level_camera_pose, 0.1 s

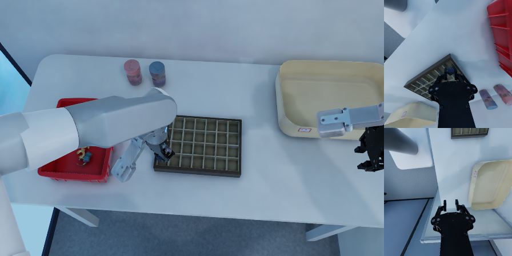R 353 593 231, 0 100 0, 7 0 100, 29. L -87 799 316, 0 100 0, -78 0 63, 19. Camera 862, 0 89 45, 100 0 0
R588648308500600500507500600029 L478700329500600500422500563019

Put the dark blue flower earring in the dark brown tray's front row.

R588648308501600500507500600030 L479700329500600500423500563015
